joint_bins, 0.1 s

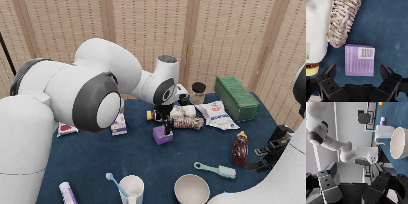R joints -42 35 -6 -114 33 59 -124, 300 -375 200, -26 96 6, 1 7 -100, 70. L joints -30 40 -3 -95 3 134 -9, 575 -114 74, -1 1 -100, -94 -34 0, 85. Camera -152 -30 850, 75 -4 -66, -5 -100 1

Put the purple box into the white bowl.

128 128 128 128 128 128 128 211 128 129 128 128 129 129 128 255
